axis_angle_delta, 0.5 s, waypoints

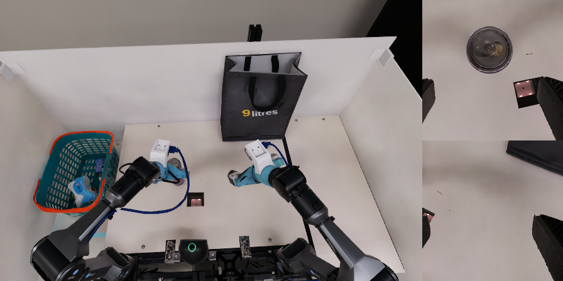R 264 -154 382, 57 27 -78, 42 -91 0, 94. L 285 121 337, 43 -10 -90, -22 -97 0, 94. Camera -87 -21 1114, 54 -2 -84, -5 -100 -1

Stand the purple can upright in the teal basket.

right rotation: -0.12 0.95 -0.27 0.1; gripper: 9.5
left position: 0.9 -0.2 0.7; rotation: -0.04 -1.00 -0.02 1.8; gripper: 9.5
